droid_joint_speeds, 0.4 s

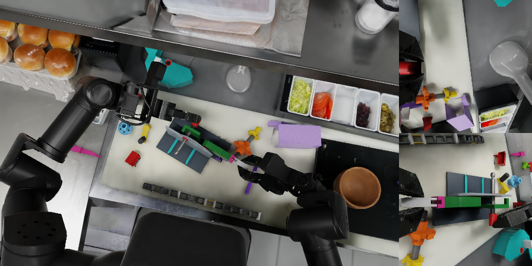R joints 13 -32 13 -130 14 42 61, 324 -106 108, 21 65 -74, 95 -31 0, 15. L joints -29 36 -30 -85 92 67 7, 439 69 99, 16 -72 -68, -23 -69 68, 20. Camera 153 -9 1110, 23 6 -97, 23 -97 0

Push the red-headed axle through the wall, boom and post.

[0.00, 0.00, 0.00, 0.00, 0.00, 0.00, 0.00, 1.00, -0.17, -0.10, -0.07, 0.21, -0.10, 0.02, -0.08, 0.94]
